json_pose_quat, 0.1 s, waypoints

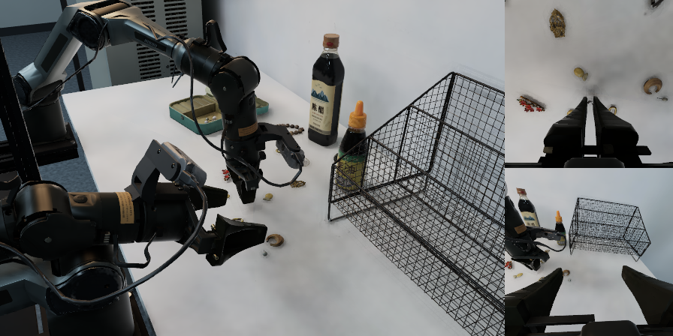R 181 -296 150, 95 -1 -30, 3 -99 13, 100. L 290 -108 27, 7 -1 -100, -24 -97 -1, 8. Camera -8 -715 507, 38 76 -53, 89 -45 0
{"right": {"position": [0.181, -0.296, 0.150], "rotation": [0.045, 0.805, 0.049, 0.590], "gripper": 0.100}, "left": {"position": [0.290, -0.108, 0.027], "rotation": [0.001, 0.992, -0.121, 0.035], "gripper": 0.008}}

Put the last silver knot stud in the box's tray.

{"right": {"position": [0.182, -0.296, 0.150]}, "left": {"position": [0.308, -0.028, 0.067], "rotation": [-0.005, 0.992, -0.120, 0.028], "gripper": 0.004}}
